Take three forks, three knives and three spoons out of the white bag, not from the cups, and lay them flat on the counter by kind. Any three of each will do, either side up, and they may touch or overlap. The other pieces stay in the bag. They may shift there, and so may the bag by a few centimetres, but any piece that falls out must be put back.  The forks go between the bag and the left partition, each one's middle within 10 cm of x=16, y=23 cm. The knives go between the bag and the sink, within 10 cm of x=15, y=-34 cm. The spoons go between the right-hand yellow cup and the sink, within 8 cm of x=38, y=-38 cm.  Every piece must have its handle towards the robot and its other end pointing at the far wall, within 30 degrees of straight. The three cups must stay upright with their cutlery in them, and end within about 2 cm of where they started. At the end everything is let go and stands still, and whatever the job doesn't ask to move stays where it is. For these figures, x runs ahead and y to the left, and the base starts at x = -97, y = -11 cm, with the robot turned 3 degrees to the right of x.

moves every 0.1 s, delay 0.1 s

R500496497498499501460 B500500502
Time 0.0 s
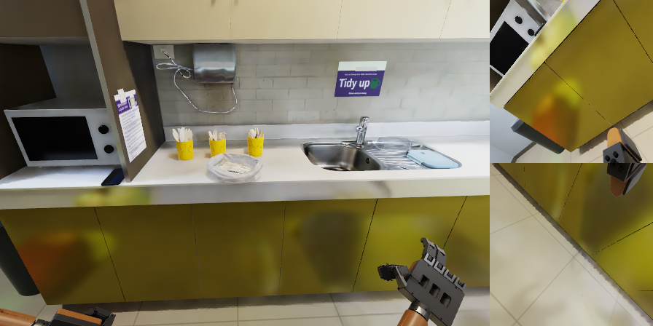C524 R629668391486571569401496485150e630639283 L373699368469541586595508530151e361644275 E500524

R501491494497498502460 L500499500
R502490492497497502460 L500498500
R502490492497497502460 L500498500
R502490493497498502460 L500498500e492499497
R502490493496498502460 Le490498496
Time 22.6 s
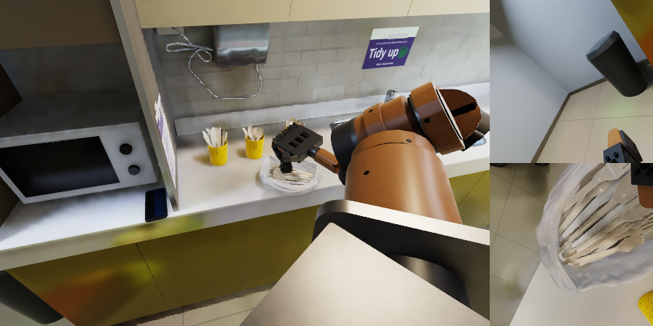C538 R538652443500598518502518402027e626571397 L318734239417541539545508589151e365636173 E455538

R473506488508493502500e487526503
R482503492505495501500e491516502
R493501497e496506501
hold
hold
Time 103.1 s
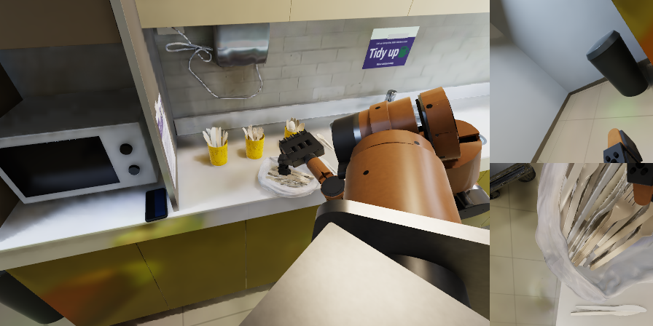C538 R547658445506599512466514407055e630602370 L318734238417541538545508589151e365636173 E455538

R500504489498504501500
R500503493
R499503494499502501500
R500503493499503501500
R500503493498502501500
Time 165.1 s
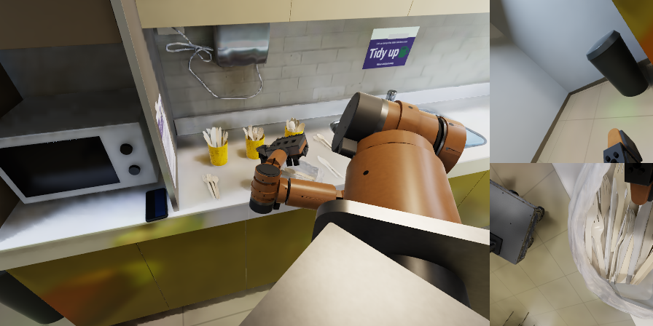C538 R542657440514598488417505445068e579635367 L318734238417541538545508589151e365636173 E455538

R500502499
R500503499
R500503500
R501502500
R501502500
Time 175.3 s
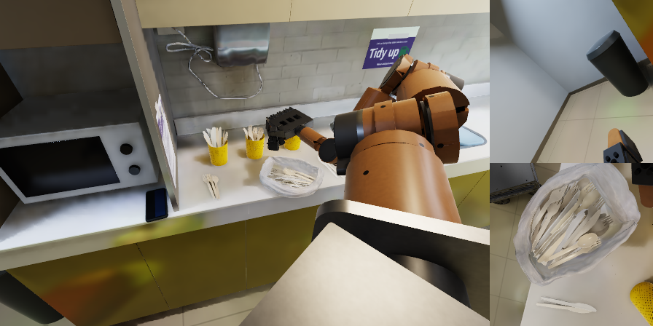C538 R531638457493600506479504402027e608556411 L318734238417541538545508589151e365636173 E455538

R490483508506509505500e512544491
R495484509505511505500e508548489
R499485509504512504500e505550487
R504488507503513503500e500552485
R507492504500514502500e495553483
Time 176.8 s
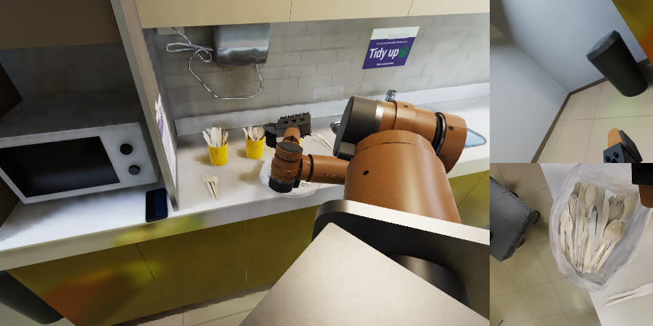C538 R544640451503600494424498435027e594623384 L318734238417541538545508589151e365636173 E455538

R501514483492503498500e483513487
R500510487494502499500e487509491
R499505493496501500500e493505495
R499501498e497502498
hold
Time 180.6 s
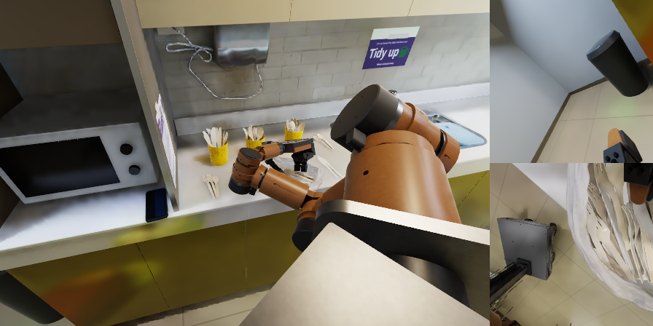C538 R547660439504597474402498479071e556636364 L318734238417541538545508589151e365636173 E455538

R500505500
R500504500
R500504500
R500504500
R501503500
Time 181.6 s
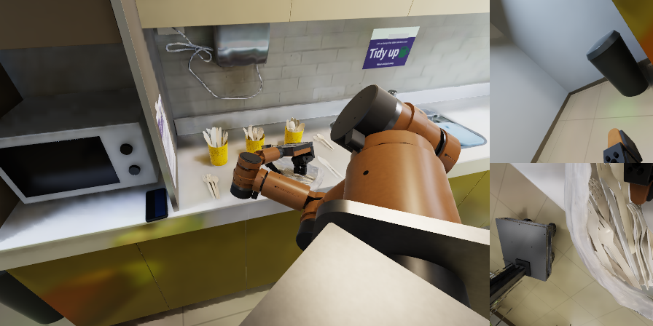C538 R547663439504597474402498479071e558636364 L318734238417541538545508589151e365636173 E455538

R499501499499500500500
R499501498498499501500
R499500498
hold
R499500499500500500492
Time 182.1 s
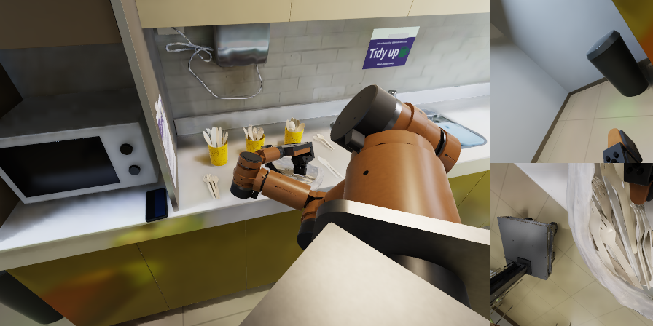C538 R546663438504596473402498478071e558636365 L318734238417541538545508589151e365636173 E455538

R498500499501499500492
R498500498
R499501498
R498501498501499499500
hold
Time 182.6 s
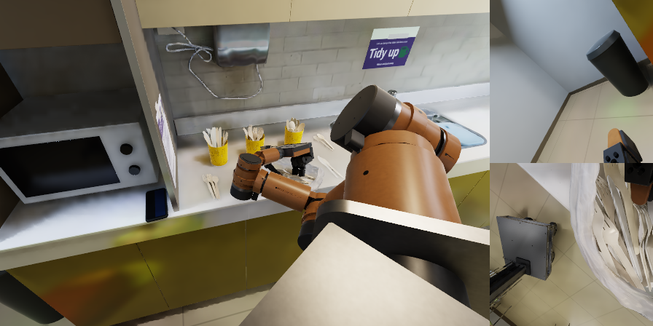C538 R546664437504597474403498477063e558636364 L318734238417541538545508589151e365636173 E455538

Re503499504
Re503499504
hold
hold
hold
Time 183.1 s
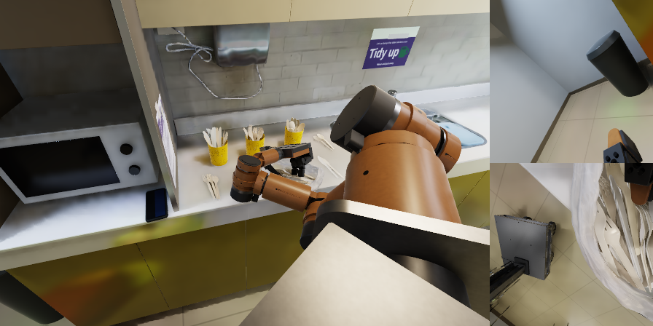C538 R545664437505597475403499476063e559636364 L318734238417541538545508589151e365636173 E455538

hold
hold
R499499500501500501490
R499499499502499501490
R499500498
R498500498502498501500
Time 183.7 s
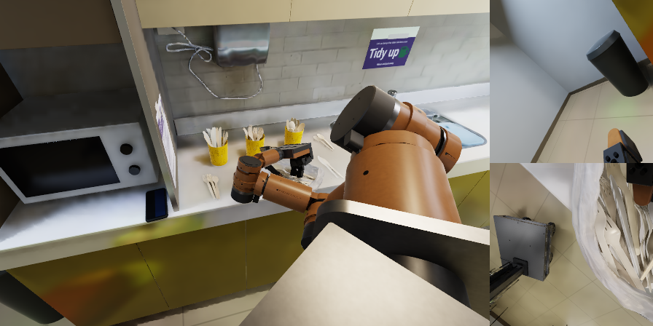C538 R545664437504597476403498476053e560636364 L318734238417541538545508589151e365636173 E455538

R498500499
R499500499
R498500499501499501500
R497500498502498501500
R498500498
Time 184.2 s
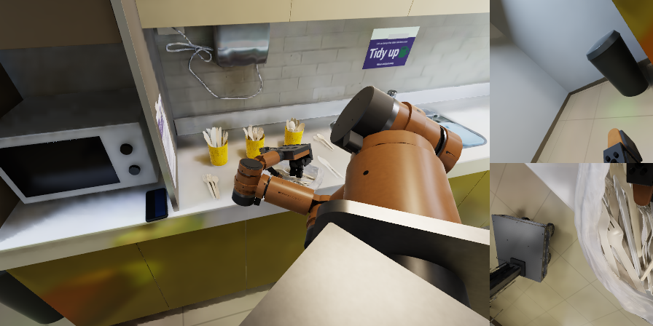C538 R544664436504598479404498473053e561637362 L318734238417541538545508589151e365636173 E455538

R498500498502498500500e506499502
Re506499504
hold
hold
hold
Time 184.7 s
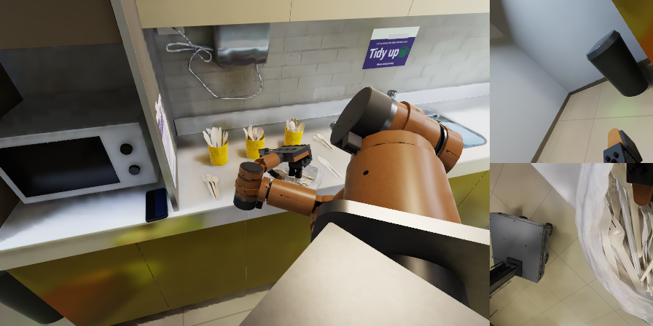C538 R543664435504598481404498471053e563637362 L318734238417541538545508589151e365636173 E455538

hold
R500500499500499500492
R499500499500498500492
R499500498501498500500
R499500498501497500500
R499501498500496500500
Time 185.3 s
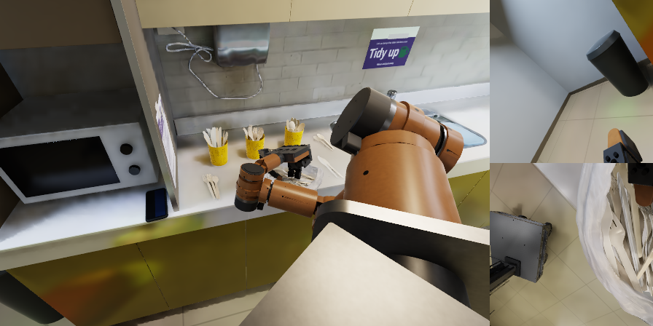C538 R543664435504598482405499469045e564637362 L318734238417541538545508589151e365636173 E455538

hold
hold
hold
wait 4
R501498501
R502497502
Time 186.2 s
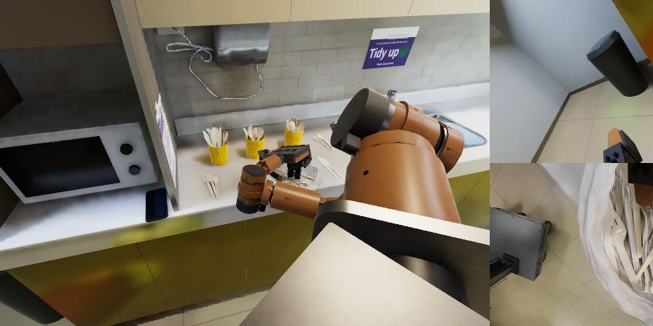C538 R543664435505598482406498466045e566637361 L318734238417541538545508589151e365636173 E455538

R501493501
R500490500
R500490501
R500490501
R500489500
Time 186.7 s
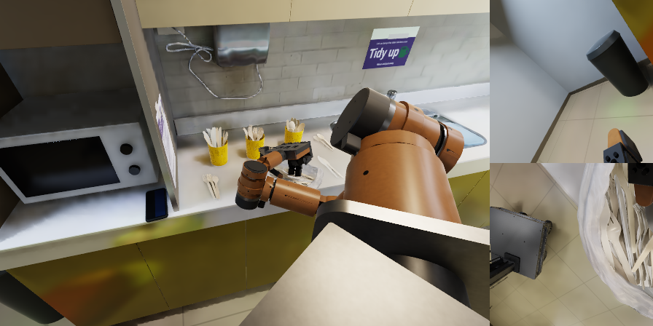C538 R544660435505598481406499466045e566637362 L318734238417541538545508589151e365636173 E455538

R499489500
R499491501500500500482
R500492501500500500482
R500492500
R500492500
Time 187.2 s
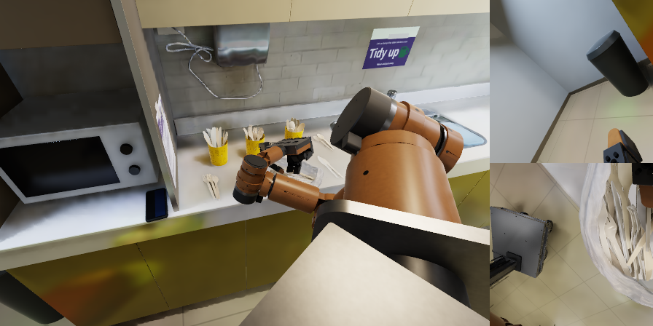C538 R543655435505598481406499466027e564636364 L318734238417541538545508589151e365636173 E455538

R500495501
hold
hold
hold
R502498506502499501500e507499504
R508493522507495503500e528496513
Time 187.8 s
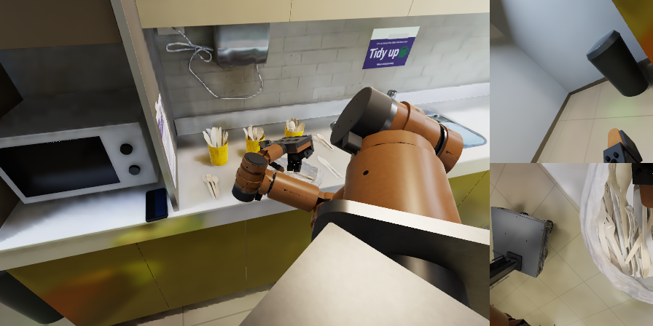C538 R543653436505598482406498466027e566635366 L318734238417541538545508589151e365636173 E455538

R514485536512490505500e553490523
R513479540513484505500e571479530
R504480532511478505500e578466533
R496487515505475503500e575455531
R493497497499476500500e562451528
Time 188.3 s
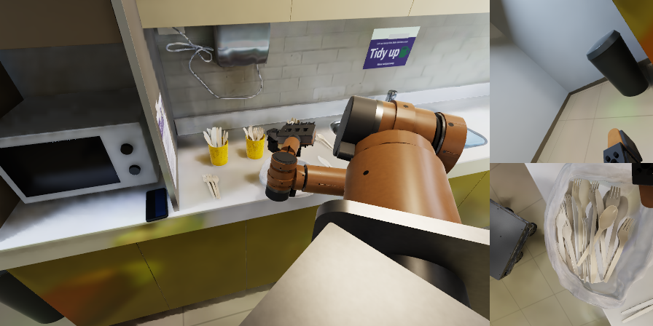C538 R546646452495600500420496440027e594626378 L318734239417541538545508589151e365636173 E455538

R493504487496481500500e545455522
R497505488496488499500e525471513
R500502495498495498500e509488505
hold
hold
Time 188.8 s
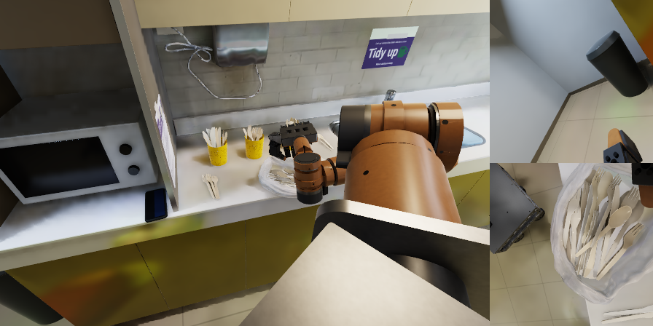C538 R543647448496600495436493423027e611610386 L318734238417541538545508589151e365636173 E455538

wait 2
R500506500500501498500e495504500
R499517499501503492500e482513501
R496525498503504486500e467520503
R491523498504504484500e459521504
R490515499505504485500e460517504
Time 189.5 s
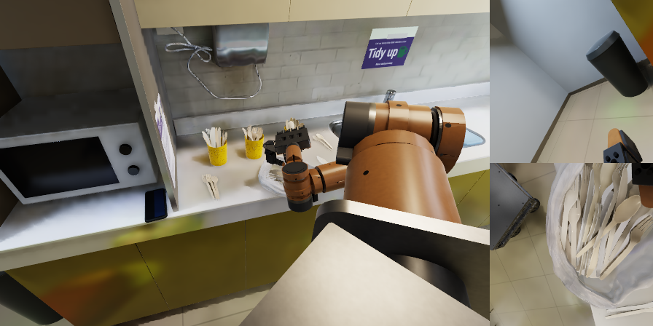C538 R543654447511599497433506426027e603615387 L318734238417541538545508589151e365636173 E455538

R491507499504502491500e472510502
R495502500501501497500e489504501
hold
hold
hold
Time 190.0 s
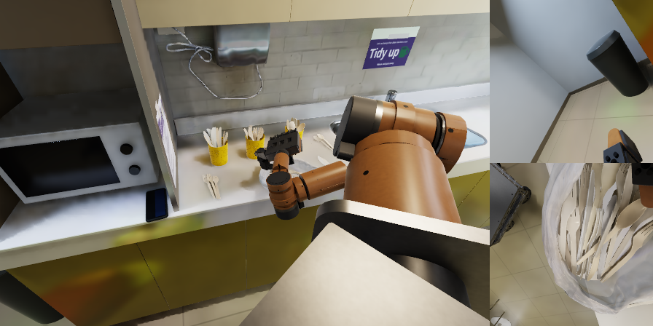C538 R540657447522597500432516429027e593620388 L318734238417541538545508589151e365636173 E455538

hold
R503503499501502500507
R505506498501504501507
R504506498
R504505498500502500500
R504506498500503500500
R504506498500504501500
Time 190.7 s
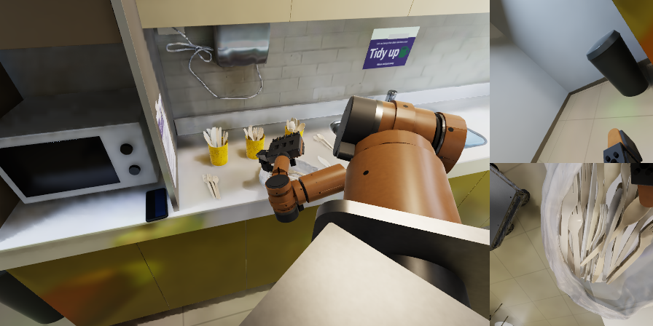C538 R542660446522598500428516432034e592621387 L318734238417541538545508589151e365636173 E455538

R503503499
R501503500
R500505501
R500505500
R501504500
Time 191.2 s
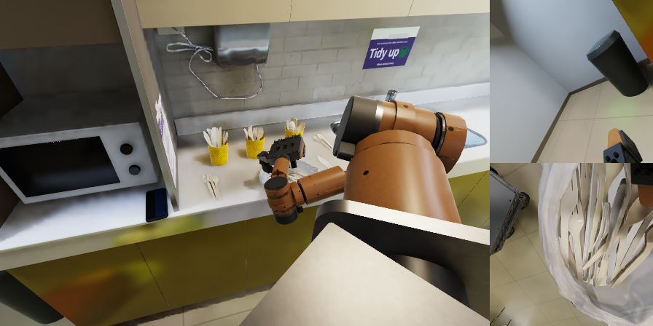C538 R543662446521598500426516435034e591622385 L318734238417541538545508589151e365636173 E455538

R501504501e502503494
R501504501e501504494
R501504500
R500503500
R500503500
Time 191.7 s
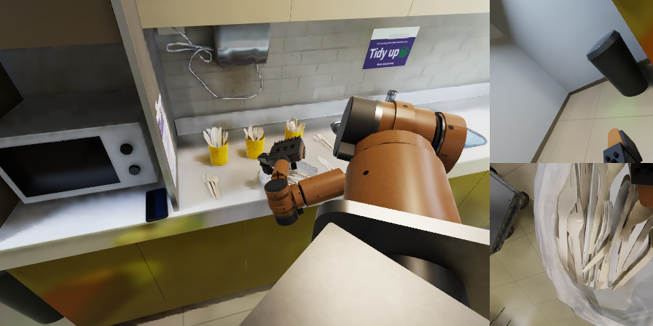C538 R543664446521598500426516435034e592623384 L318734238417541538545508589151e365636173 E455538

R500503500
R500503500
R500503499
R500502499
R500502500
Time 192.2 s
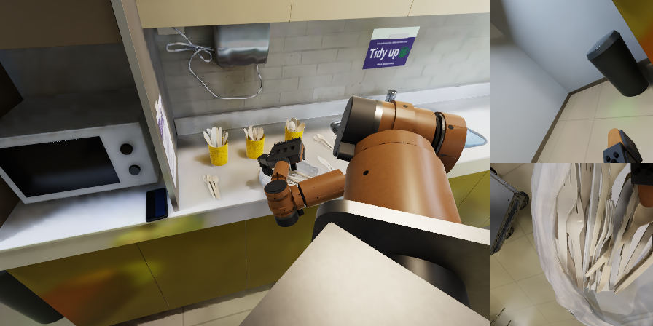C538 R543666446521598500426516435034e592623383 L318734238417541538545508589151e365636173 E455538

R500502500
R500502500
R500502500
R500502500
R500502500
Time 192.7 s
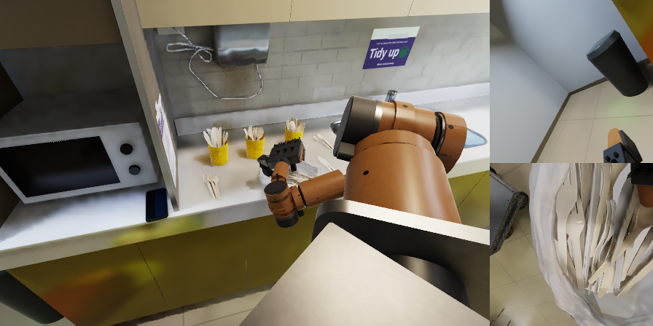C538 R543667446521598500426516435034e592624383 L318734238417541538545508589151e365636173 E455538

R500502500
R500502500
hold
hold
hold
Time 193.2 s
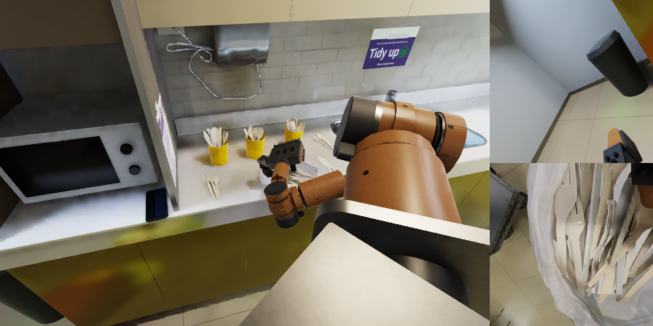C538 R543667447521598500426516435034e592623383 L318734238417541538545508589151e365636173 E455538

hold
R499501500500496501492
R499502500501492503492
R500502500501492503500
R501501500500495501500
R500500501502494500491
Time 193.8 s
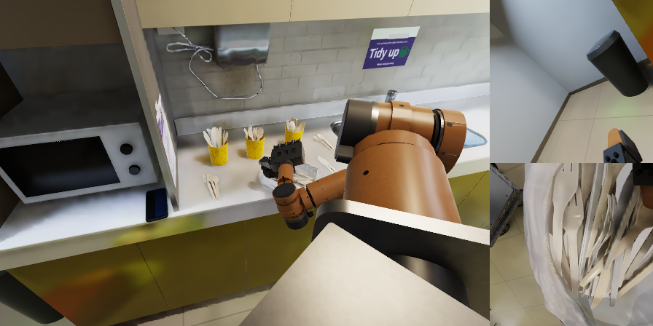C538 R543668447517599503432514428026e598621383 L318734238417541538545508589151e365636173 E455538

R498500501503491500492
R500501500502494499500
R501500500502494500500
R499500501503491500500
R501501501502495499500
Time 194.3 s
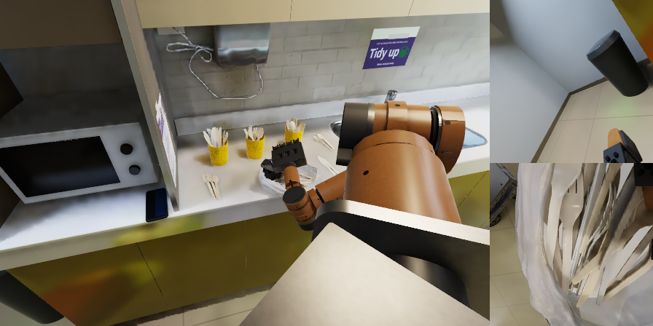C538 R542668447515598509442517420019e604617384 L318734238417541538545508589151e365636173 E455538

R501501500500499499490
R500500499500500500490
hold
hold
hold
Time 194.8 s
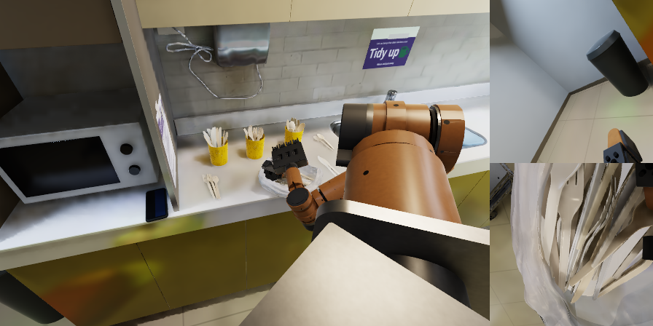C538 R542668447516598511444518419006e606616384 L318734238417541538545508589151e365636173 E455538

hold
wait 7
R500499500
R500497500
R499496501500498500500
R499496501500496500500
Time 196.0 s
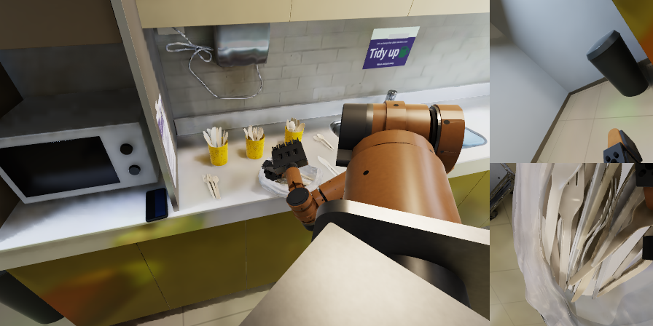C538 R542667447516598511445518418006e607615384 L318734238417541538545508589151e365636173 E455538

R500495501500492500500
R499494501500489500500
R501491501500492499500
R501489500500495499500
R500491500
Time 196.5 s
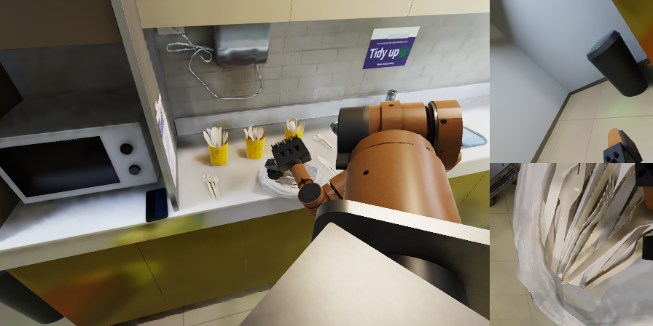C538 R541664447514598513457518412006e613607387 L318734238417541538545508589151e365636173 E455538

R500493501
R500492501
R500492500
R500496500
hold
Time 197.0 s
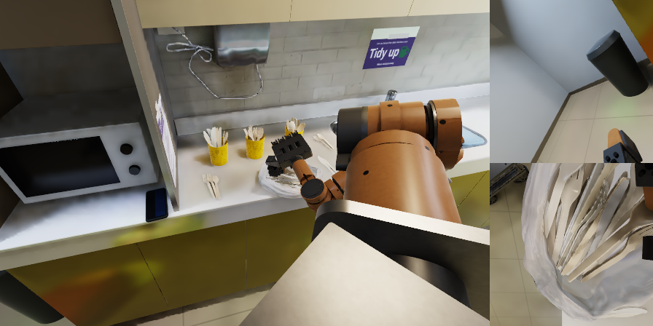C538 R541660447514598513458518411006e615604389 L318734238417541538545508589151e365636173 E455538

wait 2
R498489500e501497502
R495465498e501492507
R494449497e502489510
R495458497e501491508
R497482498e500497503
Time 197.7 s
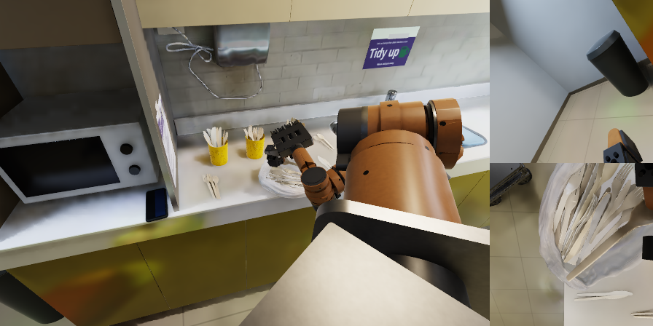C538 R540646446515598513458518411005e615601391 L318734238417541538545508589151e365636173 E455538

R499496500
hold
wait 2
R503501502499501500500e501500499
R511505508498503500500e505497497
R522509515496506501500e511494495
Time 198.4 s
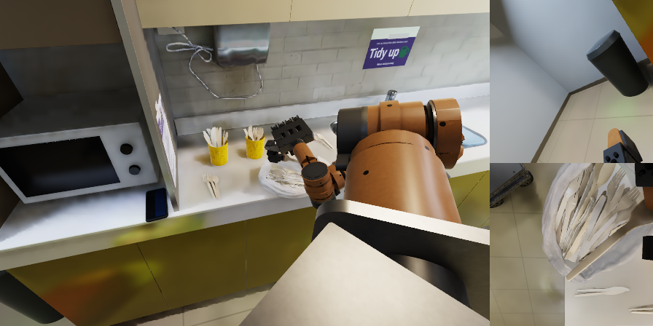C538 R541643447514598512457517411006e616600391 L318734238417541538545508589151e365636173 E455538

R534512522494509501500e516490493
R545514527493512502500e520486491
R555513530492515503500e522483489
R563509531492516504500e524480488
R567504531494517506500e525477486
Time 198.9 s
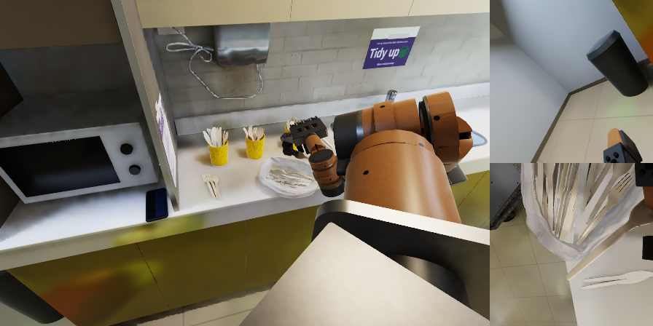C538 R563650460510599496439503421006e626593387 L318734238417541538545508589151e365636173 E455538

R571499530495518507500e523476486
R570494527496518508500e521475486
R566488524498517508500e519475487
R559485520499515508500e516477488
R549484516500512507500e513481489
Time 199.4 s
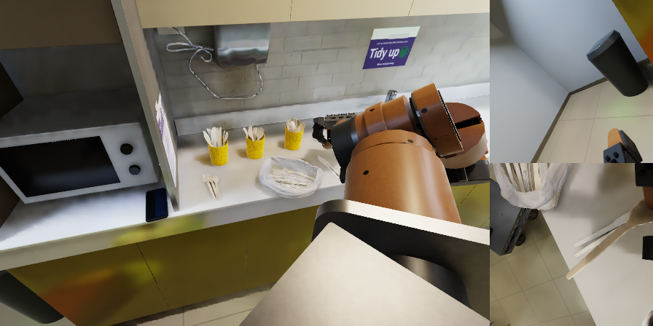C538 R598648475492599488418486445006e637581380 L318734238417541538545508589151e365636173 E455538

R537486512501509505500e509485492
R522491507501505503500e505491495
R508496503e502497498
hold
hold
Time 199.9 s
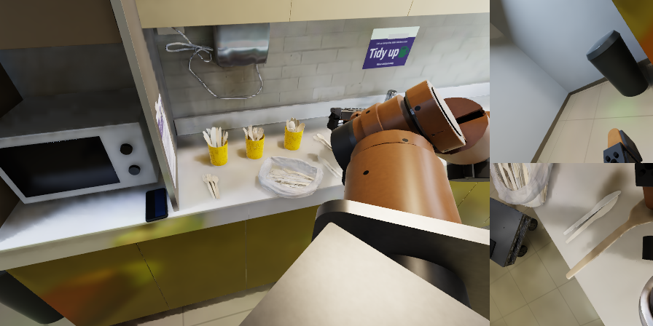C538 R611643479484598490413481454006e640576377 L318734238417541538545508589151e365636173 E455538

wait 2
R500501502e499503501
R500503508e496509503
R498506517502500500500e492516507
R497509526e488522512
R496511532502501500500e483527515
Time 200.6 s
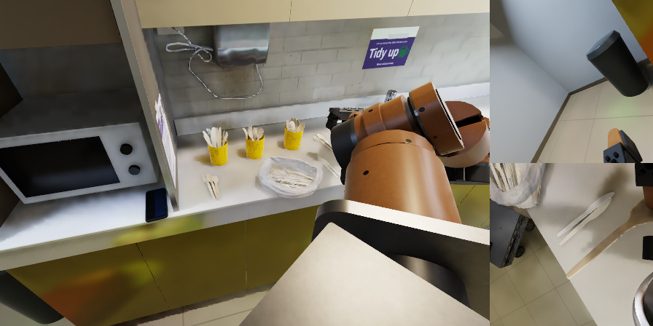C538 R611645484484598491413482454006e637581379 L318734238417541538545508589151e365636173 E455538

R494510537503501500500e478530518
R492511540502501500500e474530520
R492511541501502500500e469529522
R491509541501502501500e466527523
R491509539501502502500e464523523
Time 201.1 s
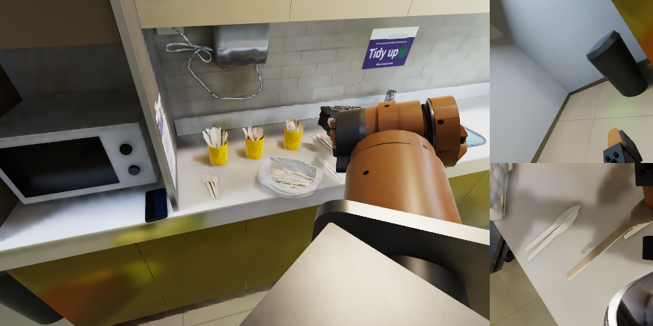C538 R608651504485599494412484455006e624595389 L318734238417541538545508589151e365636173 E455538

R491509536500503502500e462518524
R490508531498503502500e461513524
R489508526497503502500e463509521
R490508522498502503500e466505519
R490506517498502503500e472502515
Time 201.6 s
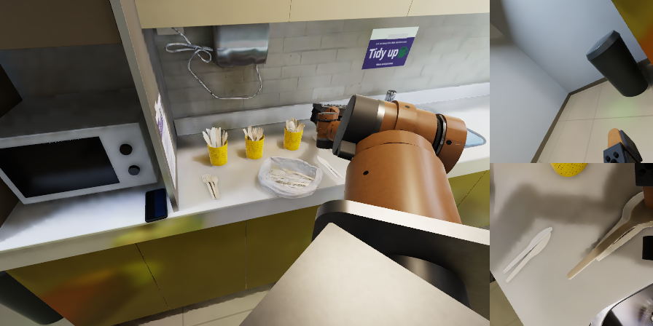C538 R604656521482598492411481460006e605603401 L318734238417541538545508589151e365636173 E455538

R492506512497502502500e476500513
R493504508498501502500e482499510
R495502504e491499505
R498501502e497499502
hold
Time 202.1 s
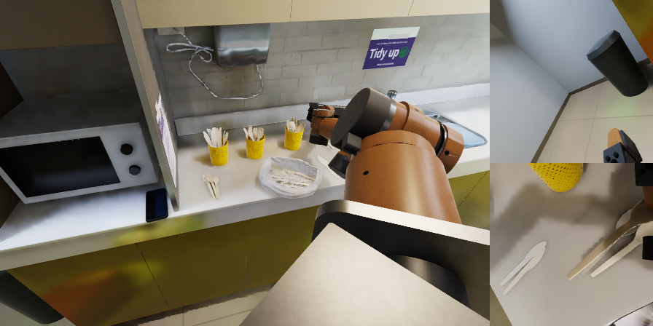C538 R601659526479597490410477462006e596604406 L318734238417541538545508589151e365636173 E455538

hold
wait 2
R500503500
R499507500
R499509500499499500500
R500509500
